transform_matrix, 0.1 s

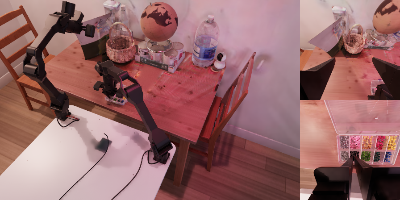R 231 134 25, 2 5 -100, 7 -100 -5, 3. L 356 326 355, 78 4 -63, 7 -100 2, 86. Camera -538 -499 1019, 62 30 -72, 43 -90 0
right matrix: 0.998 0.068 0.017 0.231 0.067 -0.997 0.046 0.134 0.020 -0.045 -0.999 0.025; gripper: 0.003
left matrix: 0.624 0.071 0.778 0.356 0.059 -0.997 0.043 0.326 0.779 0.019 -0.627 0.355; gripper: 0.086

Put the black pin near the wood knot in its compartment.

right matrix: 0.997 0.074 0.017 0.231 0.073 -0.996 0.046 0.134 0.020 -0.045 -0.999 0.022; gripper: 0.018
left matrix: 0.625 0.069 0.778 0.356 0.058 -0.997 0.042 0.326 0.779 0.019 -0.627 0.355
